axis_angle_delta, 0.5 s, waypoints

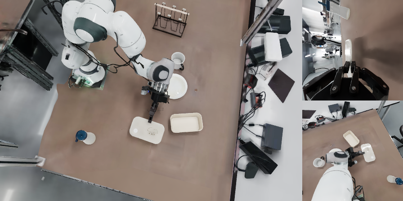R 457 -238 101, -8 -84 -54, 4 54 -84, 4. Camera 521 -478 1229, -7 30 -95, 97 24 0

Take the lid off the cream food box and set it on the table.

position: -2.1 -0.2 -6.2; rotation: 0.77 -0.25 -0.59 4.6; gripper: 0.0
